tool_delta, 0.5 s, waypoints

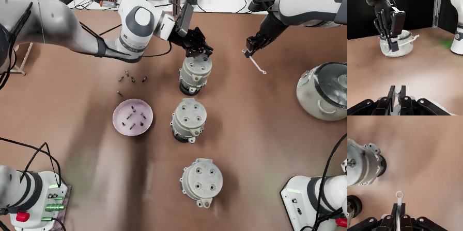R 302 593 498, -24 97 -5, 88 23 41, 7. L 148 604 517, 89 41 -21, -26 7 -96, 13. Camera 838, 2 93 37, 100 -2 0

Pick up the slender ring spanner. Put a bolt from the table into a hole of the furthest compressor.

R507474517504510435493 L500500500500499500487
